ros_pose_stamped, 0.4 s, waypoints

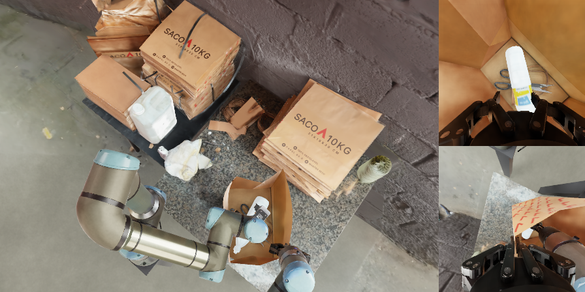R 316 -125 293, 32 13 -94, -38 92 0, 6. L 320 35 96, 14 15 -98, -6 -99 -16, 76. Camera 102 -7 1499, 27 22 -94, 63 -78 0
right_pose: {position: {x: 0.3164, y: -0.1252, z: 0.2932}, orientation: {x: -0.193, y: 0.966, z: 0.035, w: 0.171}}
right_gripper: {position: 0.0058}
left_pose: {position: {x: 0.3200, y: 0.0355, z: 0.0960}, orientation: {x: -0.994, y: 0.036, z: -0.068, w: 0.076}}
left_gripper: {position: 0.0761}

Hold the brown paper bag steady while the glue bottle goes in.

right_pose: {position: {x: 0.3164, y: -0.1252, z: 0.2933}, orientation: {x: -0.193, y: 0.965, z: 0.035, w: 0.171}}
right_gripper: {position: 0.0404}
left_pose: {position: {x: 0.3201, y: 0.0344, z: 0.1355}, orientation: {x: -0.994, y: 0.035, z: -0.079, w: 0.068}}
left_gripper: {position: 0.0757}
